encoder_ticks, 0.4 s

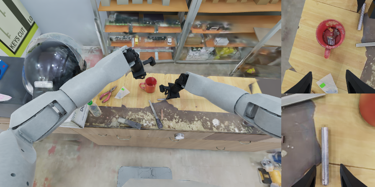R joints -52 -29 89 53 -12 -6 50, 611 -123 40, -4 37 -93, 99 12 1, 34. L joints 45 29 -61 -76 -1 44 51, 665 57 214, 19 -32 -93, -95 -28 -10, 49. Torso joints -36. Base. Head 0 62. Camera 162 62 892, 48 0 -88, 2 -100 1
1458,1722,3064,2655,1911,1980,2613,34,2559,2382,1356,1187,2040,2552,2632,49,-36,0,0,2048,2048,2752

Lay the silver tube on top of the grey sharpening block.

1459,1723,3064,2655,1911,1981,2613,34,2559,2382,1356,1187,2040,2552,2632,50,-36,0,0,2048,2048,2752
